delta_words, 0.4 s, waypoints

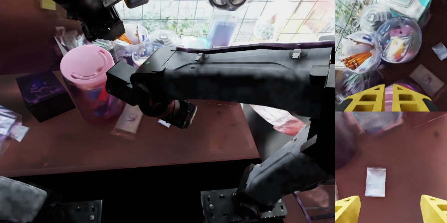R 45 449 310, 29 82 49, 88 -3 -47, 58. L -91 270 390, 36 80 48, 45 30 -84, 4. Camera 555, 5 83 56, 100 -6 0

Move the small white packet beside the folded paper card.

R right 4 up 12 near 1 tipaway 1 cw 1 tipleft 1 open 1 L right 0 close 1
